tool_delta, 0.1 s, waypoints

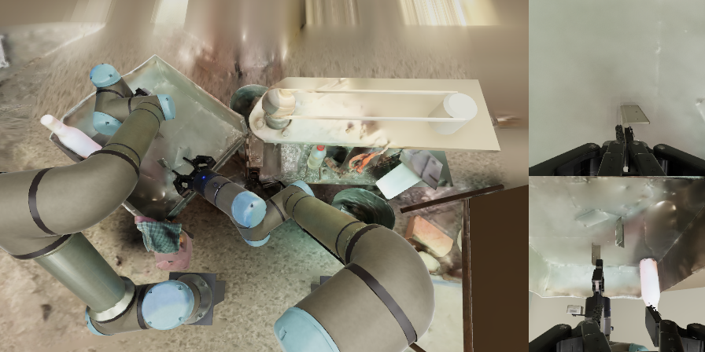R -258 736 306, -73 43 54, -60 0 -80, 46. L -468 917 539, 1 100 0, 80 0 -60, 3. Camera 1461, -1 94 35, 100 1 0

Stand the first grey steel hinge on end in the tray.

R500500500500500500499 L500500500500500500532
